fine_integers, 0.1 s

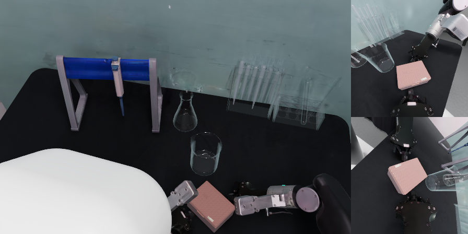R 437 -147 34, 11 73 -67, 78 36 51, 0. L 350 -41 30, 57 -48 -66, -68 -73 -6, 0. Camera -31 -109 983, 59 17 -79, 28 -96 0
43734,-14671,3404,-12171,-23585,-11117,0,34999,-4142,2974,24535,-10081,11419,0

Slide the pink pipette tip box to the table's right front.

42188,-17207,3290,-14636,-21973,-11263,0,36175,-1561,3130,23559,-12658,11734,0
